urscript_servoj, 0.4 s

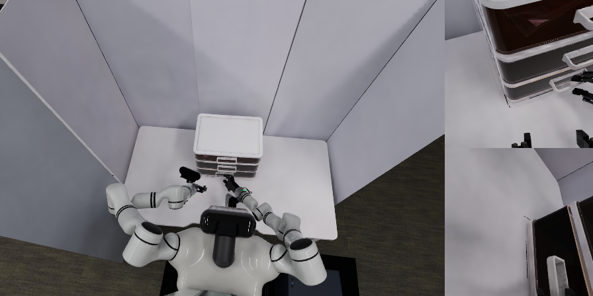R joints 35 127 -144 -25 45 -19 -68, 430 17 63, 66 54 -53, 61 3 79, 31. L joints -35 -83 145 119 -20 -71 -68, 334 153 188, 48 -14 -86, -27 -96 0, 62. Camera -93 18 1453, 46 2 -89, 10 -99 2
servoj([0.6044, 2.2108, -2.5058, -0.4321, 0.7811, -0.3390, -1.1923]) # right
rq_move(128) # right
servoj([-0.6055, -1.4533, 2.5328, 2.0742, -0.3483, -1.2478, -1.1945]) # left
rq_move(2) # left

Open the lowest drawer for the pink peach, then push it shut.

servoj([0.4671, 2.1684, -2.4053, -0.6540, 0.7888, -0.2269, -1.3741]) # right
rq_move(129) # right
rq_move(0) # left
